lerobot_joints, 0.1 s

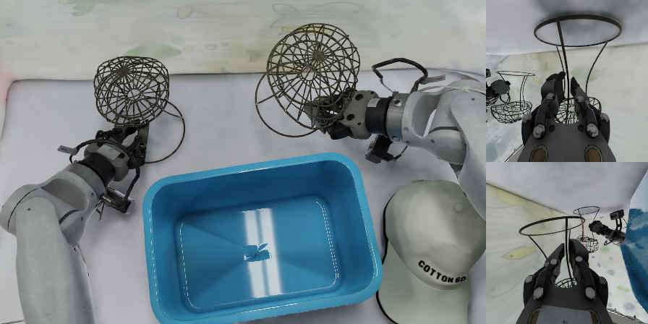R joints -28 -60 27 -53 142 44 -18, 578 -93 134, 33 77 -54, -90 43 7, 8. L joints 66 -96 -110 -71 -75 46 18, 573 205 83, 76 -45 -46, 50 87 -3, 8. Camera 239 29 919, 30 -1 -95, -2 -100 0
{"right_j1.pos": -28.5, "right_j2.pos": -60.0, "right_j3.pos": 27.1, "right_j4.pos": -52.8, "right_j5.pos": 141.5, "right_j6.pos": 44.1, "right_j7.pos": -17.7, "right_grip.pos": 7, "left_j1.pos": 66.0, "left_j2.pos": -96.3, "left_j3.pos": -109.6, "left_j4.pos": -70.6, "left_j5.pos": -74.9, "left_j6.pos": 46.4, "left_j7.pos": 18.0, "left_grip.pos": 7}

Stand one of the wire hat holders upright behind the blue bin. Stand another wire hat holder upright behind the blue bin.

{"right_j1.pos": -30.0, "right_j2.pos": -62.0, "right_j3.pos": 27.9, "right_j4.pos": -50.4, "right_j5.pos": 148.0, "right_j6.pos": 38.5, "right_j7.pos": -24.7, "right_grip.pos": 0, "left_j1.pos": 66.7, "left_j2.pos": -94.9, "left_j3.pos": -107.0, "left_j4.pos": -70.5, "left_j5.pos": -77.8, "left_j6.pos": 44.7, "left_j7.pos": 18.3, "left_grip.pos": 0}
